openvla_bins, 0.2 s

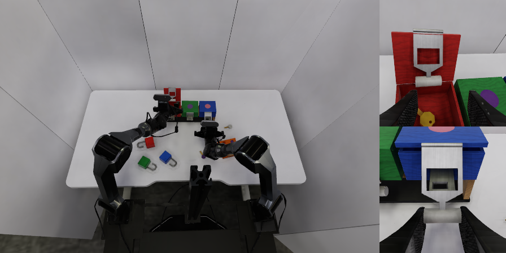R 95 -4 1072, -1 -52 85, 100 1 2, 34. L -86 -114 1025, 24 -48 84, 97 9 -22, 50. Camera 1003, 2 -50 -86

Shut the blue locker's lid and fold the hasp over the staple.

128 128 128 128 128 128 0 125 132 132 131 98 117 132
